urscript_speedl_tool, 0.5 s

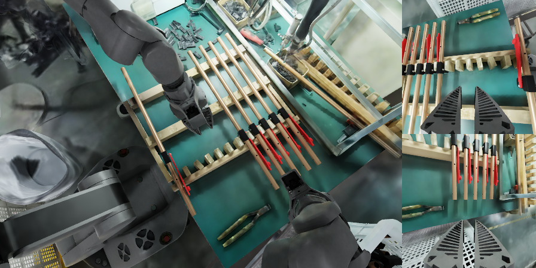R 281 680 20, 32 93 17, 82 -36 45, 26. L 9 742 249, 31 93 -19, -87 19 -46, 33. Camera 850, 0 96 29, 100 0 0

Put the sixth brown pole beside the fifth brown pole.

speedl(in_tool([0.000, 0.000, 0.000, 0.00, 0.00, 0.00]), a=5) # right
rq_move(199) # right
speedl(in_tool([-0.031, 0.228, -0.047, -0.22, -0.06, -0.07]), a=5) # left
rq_move(183) # left
